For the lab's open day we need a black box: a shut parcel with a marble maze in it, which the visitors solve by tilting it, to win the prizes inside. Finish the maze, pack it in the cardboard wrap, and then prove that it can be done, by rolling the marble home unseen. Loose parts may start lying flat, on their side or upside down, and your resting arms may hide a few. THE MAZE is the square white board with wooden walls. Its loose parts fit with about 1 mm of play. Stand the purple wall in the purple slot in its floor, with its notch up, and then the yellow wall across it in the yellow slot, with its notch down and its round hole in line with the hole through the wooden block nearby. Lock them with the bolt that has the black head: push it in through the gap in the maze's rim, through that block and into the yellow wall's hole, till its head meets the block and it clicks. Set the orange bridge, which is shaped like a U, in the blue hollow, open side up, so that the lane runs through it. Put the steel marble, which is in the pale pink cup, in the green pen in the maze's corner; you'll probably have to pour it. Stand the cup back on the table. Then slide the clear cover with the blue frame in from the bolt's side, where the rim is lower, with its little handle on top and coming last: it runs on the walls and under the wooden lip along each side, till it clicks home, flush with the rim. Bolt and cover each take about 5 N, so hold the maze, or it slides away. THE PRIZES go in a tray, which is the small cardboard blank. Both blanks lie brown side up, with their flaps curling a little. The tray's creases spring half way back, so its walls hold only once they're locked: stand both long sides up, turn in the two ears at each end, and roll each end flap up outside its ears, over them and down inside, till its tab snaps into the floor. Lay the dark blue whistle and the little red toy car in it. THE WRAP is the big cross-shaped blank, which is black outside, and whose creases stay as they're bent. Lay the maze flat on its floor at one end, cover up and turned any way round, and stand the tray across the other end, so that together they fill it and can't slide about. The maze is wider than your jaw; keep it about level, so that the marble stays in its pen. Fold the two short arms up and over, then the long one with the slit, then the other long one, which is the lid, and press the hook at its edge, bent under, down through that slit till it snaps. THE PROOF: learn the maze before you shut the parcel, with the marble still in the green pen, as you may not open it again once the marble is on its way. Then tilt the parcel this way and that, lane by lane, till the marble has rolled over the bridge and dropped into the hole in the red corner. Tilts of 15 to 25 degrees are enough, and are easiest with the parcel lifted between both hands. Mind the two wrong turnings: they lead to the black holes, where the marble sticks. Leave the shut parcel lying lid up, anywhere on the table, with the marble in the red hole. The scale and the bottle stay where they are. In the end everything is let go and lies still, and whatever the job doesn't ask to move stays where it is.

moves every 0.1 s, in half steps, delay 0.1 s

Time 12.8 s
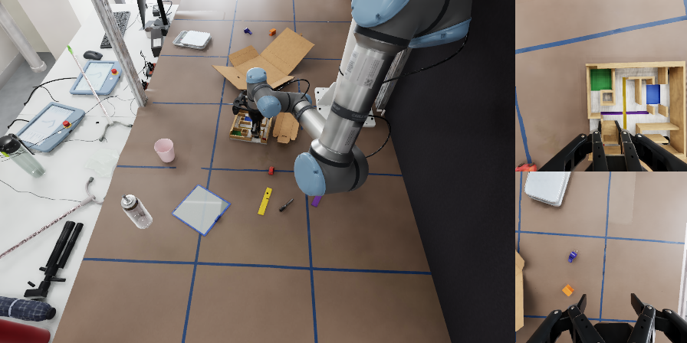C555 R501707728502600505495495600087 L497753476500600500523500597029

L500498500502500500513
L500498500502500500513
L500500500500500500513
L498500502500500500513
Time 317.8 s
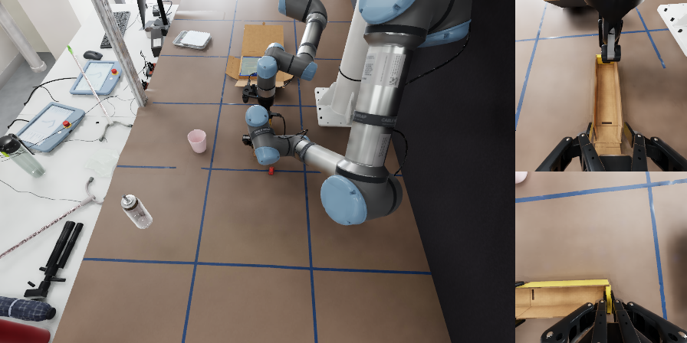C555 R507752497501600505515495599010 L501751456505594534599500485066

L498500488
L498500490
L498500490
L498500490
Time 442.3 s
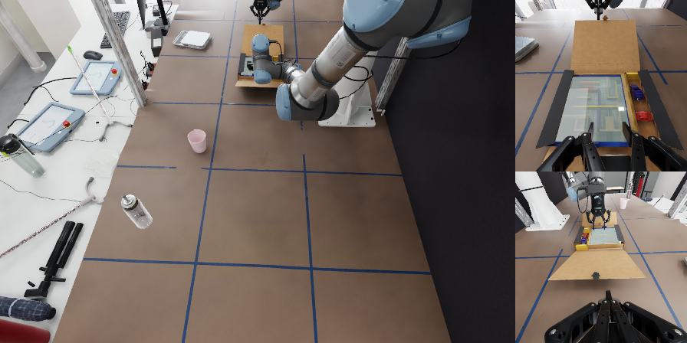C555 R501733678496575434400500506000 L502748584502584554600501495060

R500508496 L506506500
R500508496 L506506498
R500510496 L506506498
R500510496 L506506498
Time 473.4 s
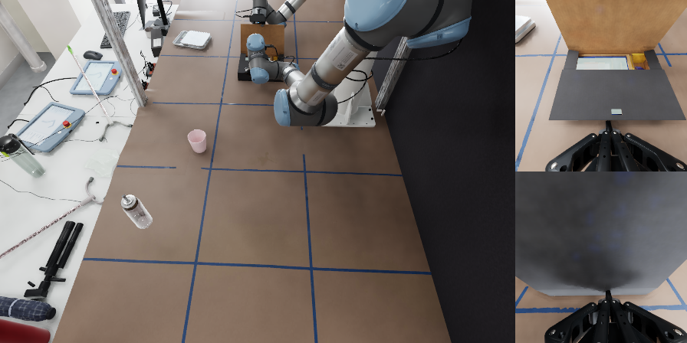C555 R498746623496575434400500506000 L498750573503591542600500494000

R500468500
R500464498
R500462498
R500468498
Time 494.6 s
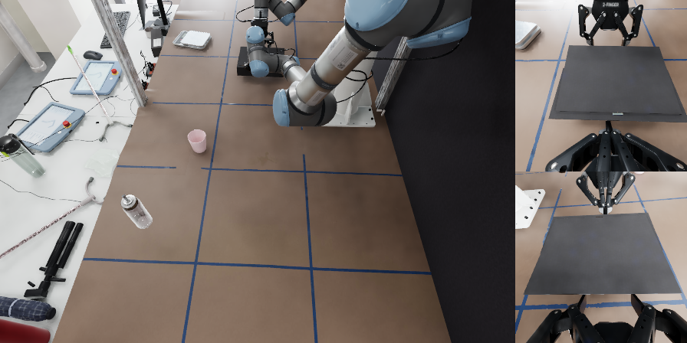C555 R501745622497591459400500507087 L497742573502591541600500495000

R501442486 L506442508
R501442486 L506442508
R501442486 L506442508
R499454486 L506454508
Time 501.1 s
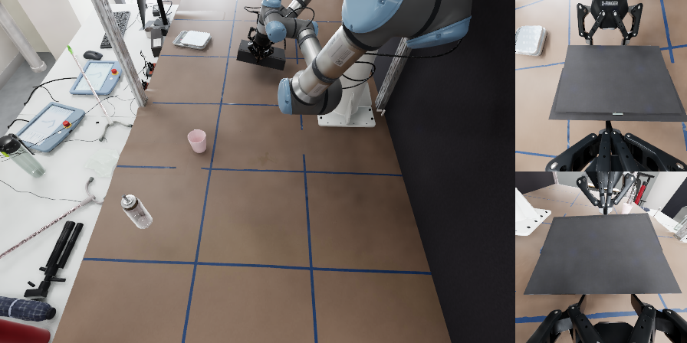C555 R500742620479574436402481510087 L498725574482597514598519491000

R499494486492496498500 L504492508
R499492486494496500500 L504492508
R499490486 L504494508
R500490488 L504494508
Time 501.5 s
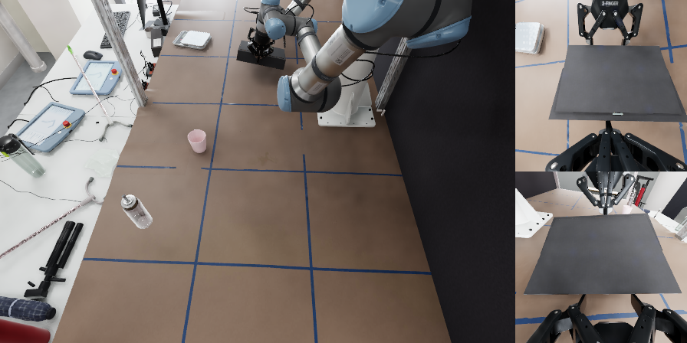C555 R500742620481573434402483510087 L498724574483598512598518492000

R500490488 L504494508
R500490488 L504494508
R500490488 L502494508
R499490486 L502494508
R499490486 L502494508
R499490486 L502494508
R499490486 L504494508
R499490486 L504494508
R499490486 L504494508
R499490486 L504494508
R503496484491494486500 L502492508497498484500
R507502482485492471500 L500490510491496470500
R511502482486490457500 L498492510492494454500
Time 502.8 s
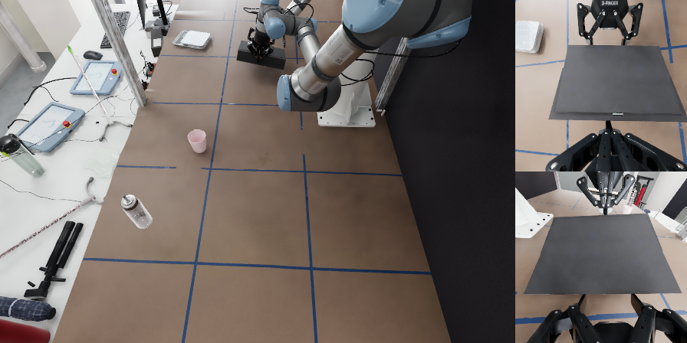C555 R500742620482572433402485509087 L498724574485598511598516492000

R513500483488488446500 L496496508494492444500
R515494487496488440500 L496502508501490438500
R516488489501486438500 L498508506507490436500
R512484492504488450500 L498506506510490448500
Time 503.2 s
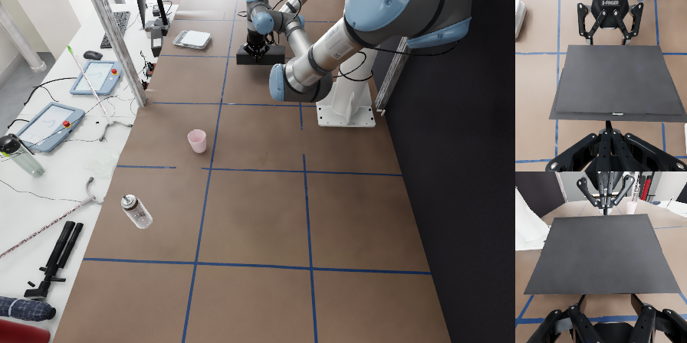C555 R501744619497571430400503507087 L497724574502600507600498495000

R510484492506490460500 L500504508512492459500
R506486492503492476500 L500498508509496474500
R502488490501494486500 L502496508507498484500
R500490490500496494500 L502494510506500492500
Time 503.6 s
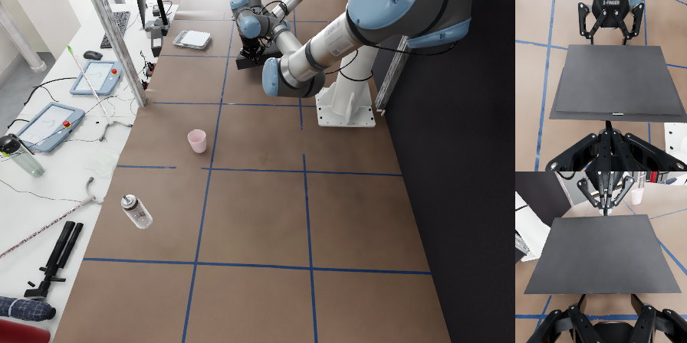C555 R503743620516572432403525503087 L497726574524597511597476499000

R500492490 L502494510
R498492490 L502494510
R498492490 L502494510
R498492488 L502494510
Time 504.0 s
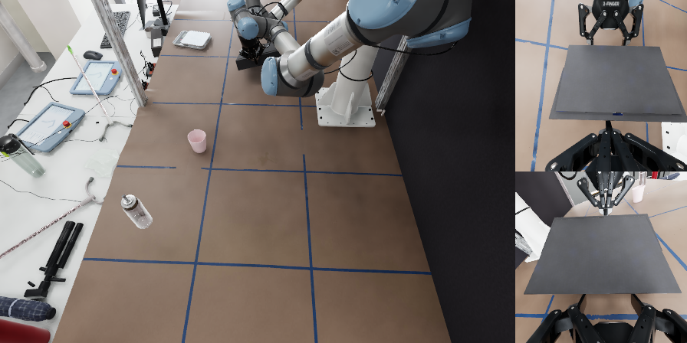C555 R503743620518572433404527503087 L497726574526596512596474499000

R498492488 L502494510
R498492488 L502492510
R500492488 L502492510
R500492488 L502492510
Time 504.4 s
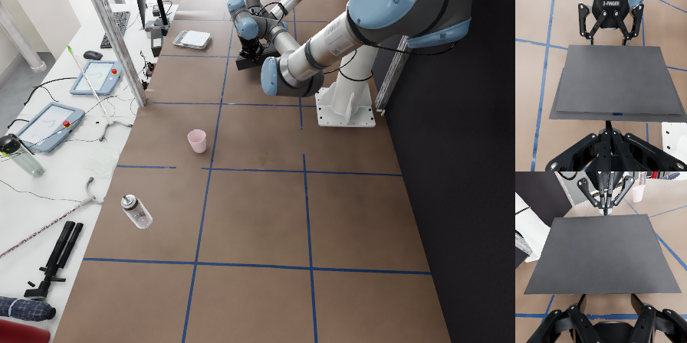C555 R503743620518572433404527503087 L497726574526596512596473499000

R500492488 L504492508
R500492488 L504492508
R500492488 L504494508
R496492488496500510500 L504490510500502510500
R494492488495500520500 L504488510501504520500
R489492486493504536500 L506486510497506534500
R487492486494504548500 L512486508496510546500
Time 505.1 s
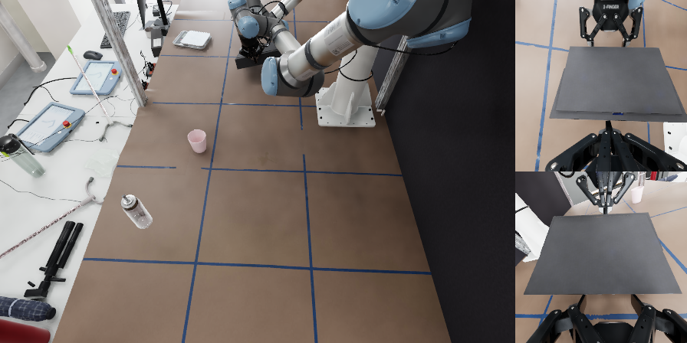C555 R503743620515572433403524504087 L496725574523597512597477499000

R489492486494504542500 L512488508498508540500
R490488488498504546500 L512490508502508542500
R490484490502504546500 L512494506508508544500
R492482490504504542500 L512498506510508538500
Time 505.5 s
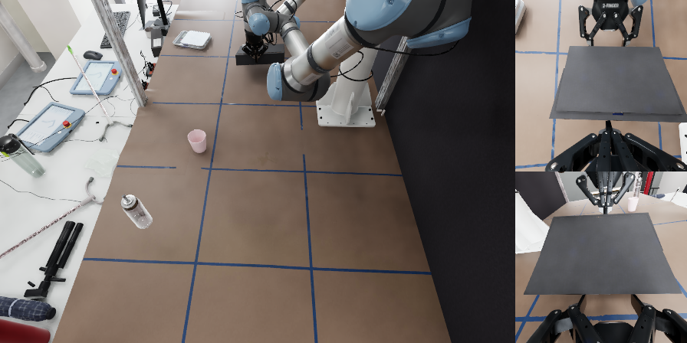C555 R501743620501573432400507506087 L496724574506599509600495496000

R494480492508502538500 L512500506511508536500
R496480492509502532500 L510500506513506529500
R496478492509502528500 L510502506515506525500
R498480492509502526500 L508502506515504523500
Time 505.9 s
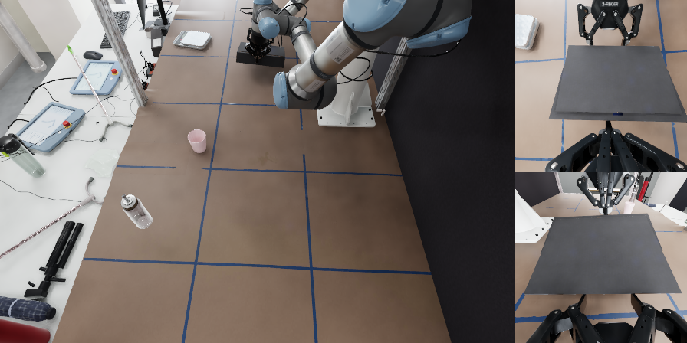C555 R500742620487574434401491509087 L497725574491599513599510493000

R498480490509500522500 L508502506515504521500
R500482490507500520500 L508500506513504517500
R500482490507500516500 L508500506511504514500
R500482488507500514500 L508500506510504512500
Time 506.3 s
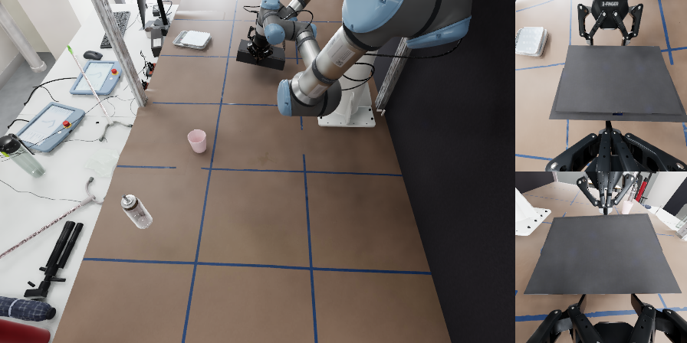C555 R499741621480576438402481509087 L497725574482597518598519492000

R502482488506500512500 L508502506510504512500
R502482488506500512500 L506502506512504510500
R502482488506498512500 L506502506512504510500
R502482488506498512500 L506502506512504510500
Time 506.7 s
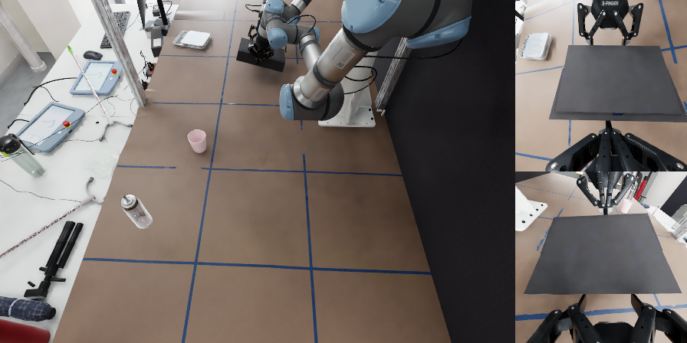C555 R499740621475577441403476510087 L497726574478595521597524492000

R502482488506498512500 L508500506512504510500
R502484488506498512500 L508500506512504510500
R502484488506500512500 L506500506512504510500
R502484488506500510500 L506500506510504510500
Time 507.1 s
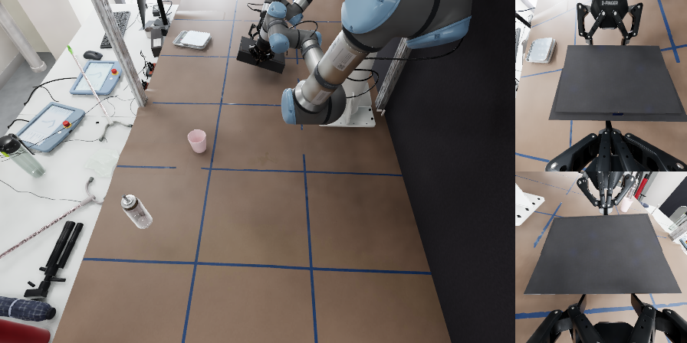C555 R499739621472578444404472509087 L497727574475594524596528492000

R504486488504500508500 L506498506508502508500
R503486486 L506496506506502504500
R503488486 L506494506506502502500
R503490486 L506494508
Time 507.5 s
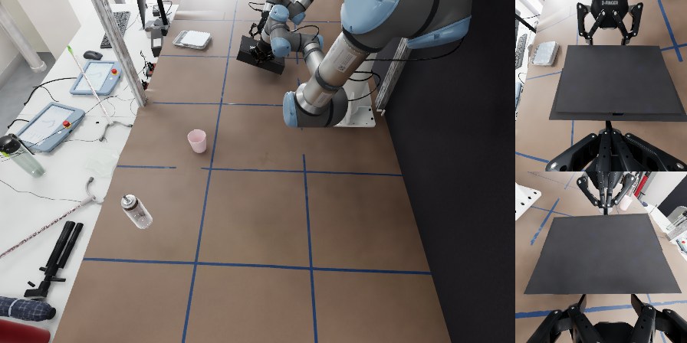C555 R499738622468579447406468509087 L497727573471592528594532492000

R501492486 L506494508
R501492486 L506494508
R501492486 L506494508
R501492486 L508494508
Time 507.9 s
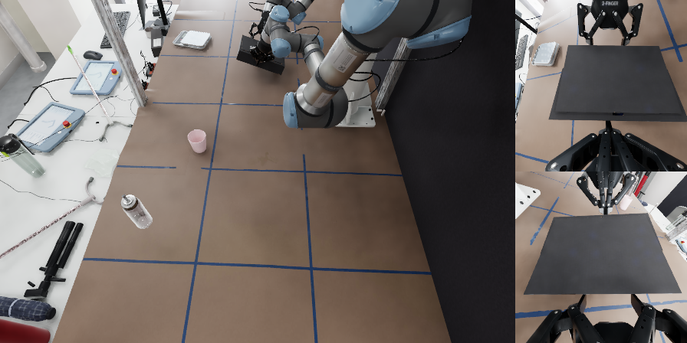C555 R499738622468579448406468509087 L497727573471592528594532492000

R501492486 L508494508
R501492486 L508494508
R501492486 L506494508
R501492486 L506494508
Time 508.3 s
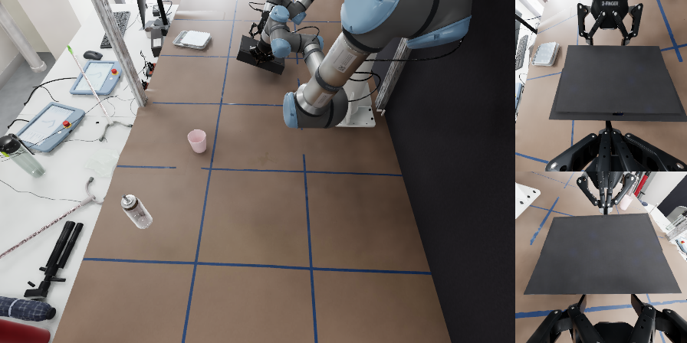C555 R499738622468579448406468509087 L497727573471591528594532492000

R501492486 L506494508
R501492486 L506494508
R501492486 L506494508
R501492486 L506494508
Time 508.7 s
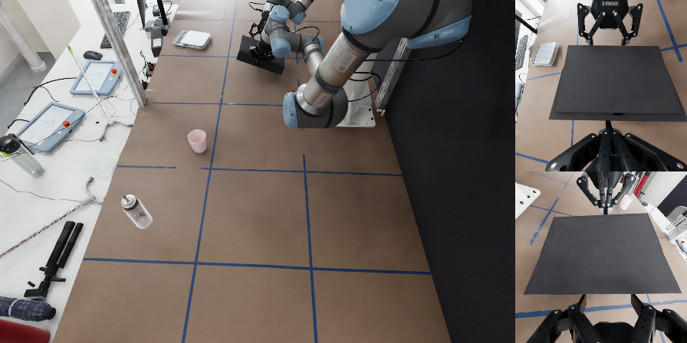C555 R499738622468579448406468509087 L497727573471591528594532492000

R501492486 L506494508
R501492486 L508494508
R501492486 L506494508
R504480488510498504500 L506506506516504503500
R506468490524502507500 L504516506530506507500
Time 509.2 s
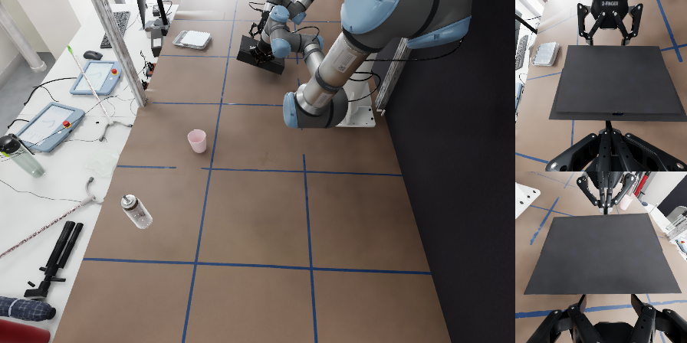C555 R499738622468579448406468509087 L497727573471591529594532492000

R506466490528502507500 L502518504532506507500
R508460490536504503500 L502524506540508502500
R510458490538504498500 L502526508544508498500
R510458488538504496500 L502528508544508494500
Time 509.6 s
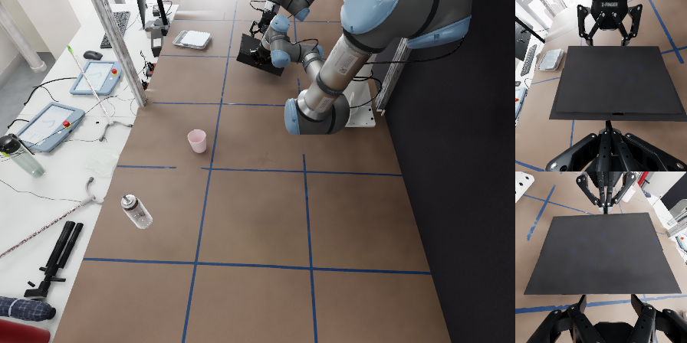C555 R499735622466584459406465507087 L497730573470587540593535494000

R509458486536504493500 L500528510544508490500
R509460484536504491500 L502526510542508488500
R509462484534504489500 L502524512540508488500
R507466482530504489500 L502520510534508489500
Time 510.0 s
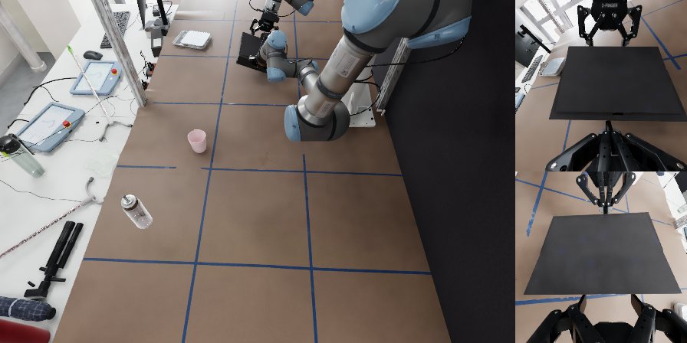C555 R500731623467591474406467504087 L496735574474580555594533497000

R505472482520502491500 L502512510526506491500
R503480484512500496500 L504504510518506493500
R503486484 L504498508512504496500
R501490486 L504494508508502498500
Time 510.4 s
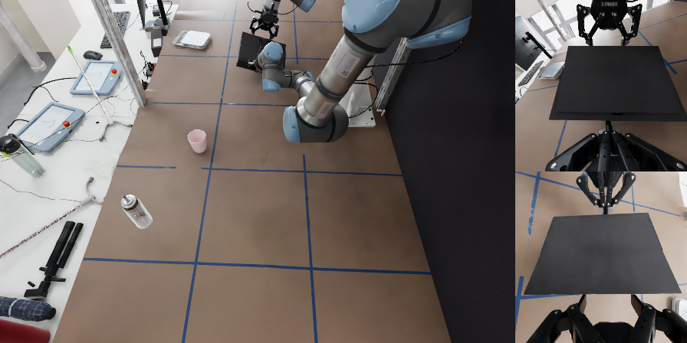C555 R501729622471594485404471502087 L496738574478574563596530498000

R501492486 L504492508
R501494486 L504490508
R501494486 L504490508
R501494486 L504490508
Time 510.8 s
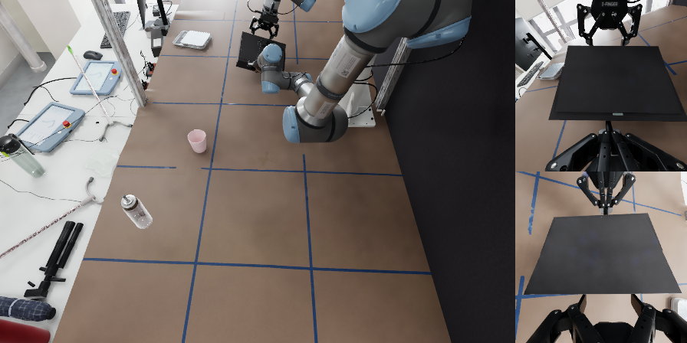C555 R501728622471595486404471502087 L496738574479573565596529499000

R501494486 L504490508
R501494486 L504490508
R502494488 L504488508
R502494488 L504488508
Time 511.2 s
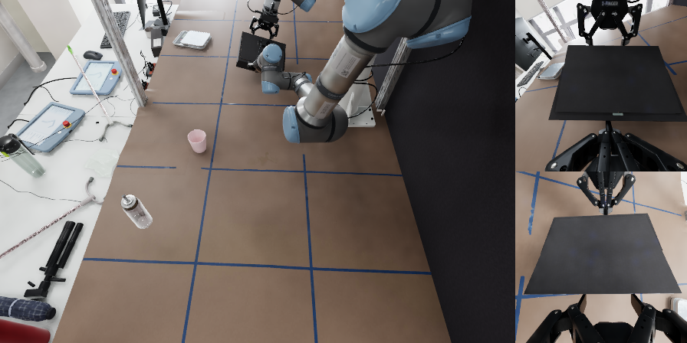C555 R501728622471595486404471502087 L496738574479573565596529499000

R502494488 L504488508
R502494488 L504488508
R502494488 L504488508
R502494488 L504488508
R502494488 L504488508
R502494488 L504488508
R502494488 L504488508
R502494488 L504488508
R500500488490498492500 L506484506496502494500
R500506488483498487500 L506480506490502488500
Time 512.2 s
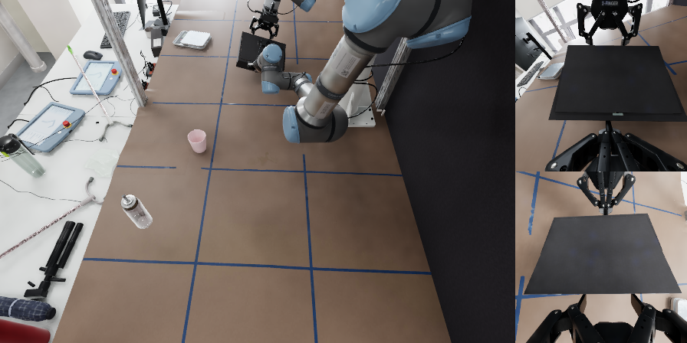C555 R501728622471595486404471502087 L496738574479573564596529499000

R500510490479498481500 L508476504485502483500
R498514492477500479500 L506472506483500481500
R498512492477500481500 L506472508483500479500
R500512492479498481500 L506472508483500481500
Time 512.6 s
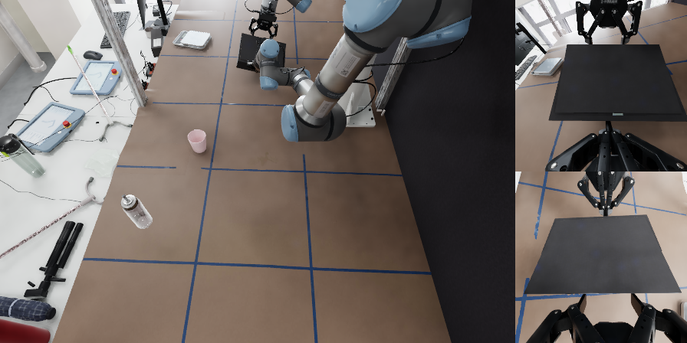C555 R501730622477595479403478504087 L497738573484579560597523497000

R500510490479498483500 L506472508485500483500
R500508490481498485500 L506474508487502485500
R500506490483498487500 L506474508489502486500
R500504490486498489500 L504476508492502488500
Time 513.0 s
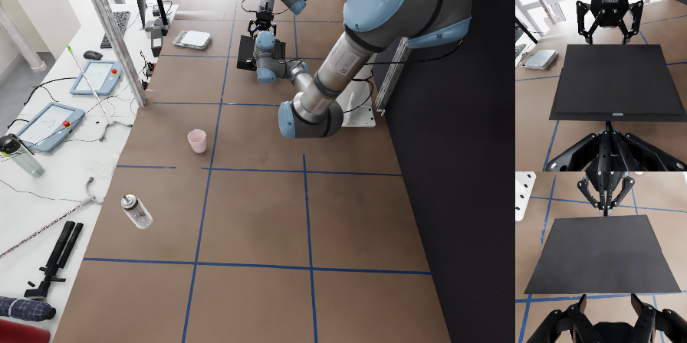C555 R501732622484595472401485505087 L497736573490584553599515496000

R500502490488498490500 L504478510494500490500
R500502490488498492500 L504478510494500490500
R500502490490498492500 L504480510494500490500
R500502490490498492500 L504480510494500490500
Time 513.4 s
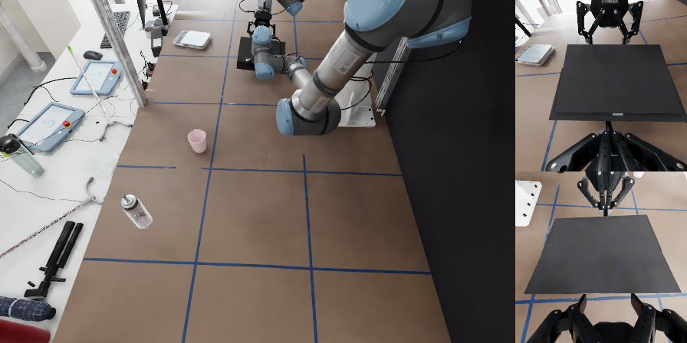C555 R501733622489594468401490506087 L497735573494587549599510495000

R500502488490498492500 L504480510494502490500
R500502488488498492500 L504482510494502492500
R500502488488498492500 L504484510494502492500
R502502488488498492500 L504484510494502492500
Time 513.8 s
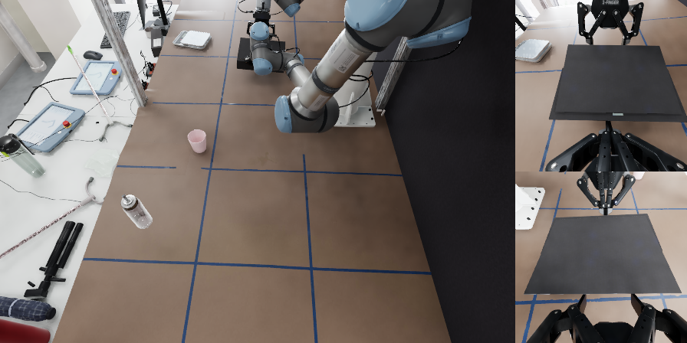C555 R501734622492593465400494506087 L497734573497589546600506495000

R502502488488498490500 L504484510494502492500
R502502488488498490500 L504482510494500490500
R500500488488498492500 L504482510496500490500
R500498488492498494500 L504484510498500494500
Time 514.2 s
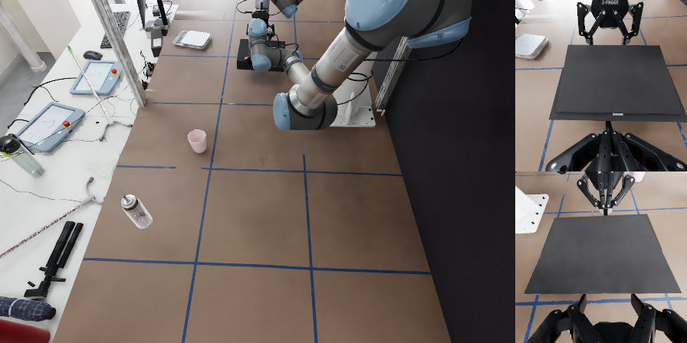C555 R501735622496592461400498507087 L497734573500590543600502495000

R500496488494498496500 L504486510
R500494488 L504488508
R500494488 L504488508
R500494488 L504488510
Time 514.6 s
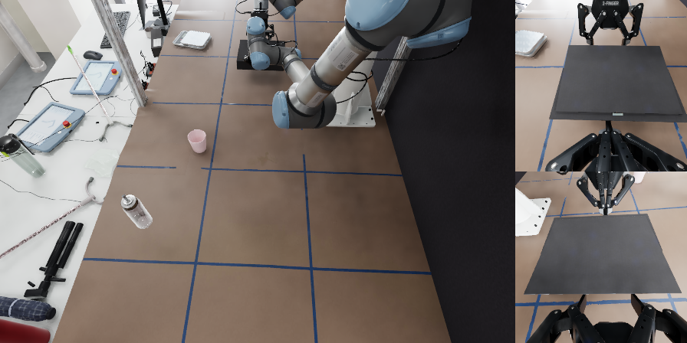C555 R501736622498591459400500507087 L497733573502591541600500495000

R500494488 L504488510
R500494488 L504488510
R500494488 L504488510
R500492488 L504488510
R500492490 L504488510
R500492490 L504488510
R500494490 L504488510
R500494490 L504488510
R500506488 L504500510
R500518488 L504512510
R500528488 L504524510
R500528488 L504524510
